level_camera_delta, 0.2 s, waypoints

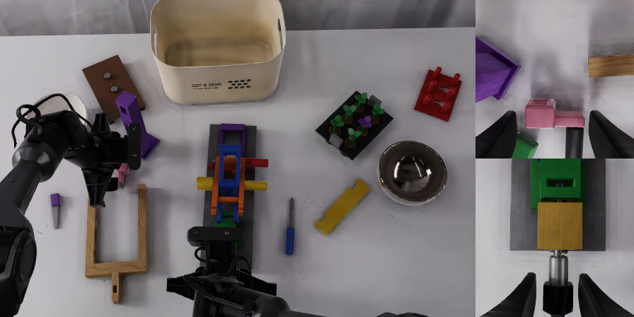R -23 912 240, 1 93 38, 100 1 -5, 32. L -220 937 452, 21 96 19, 0 19 -98, 55. Camera 968, 0 89 45, 100 0 0

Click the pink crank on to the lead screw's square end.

R501501498500500500501 L501510500501500500501
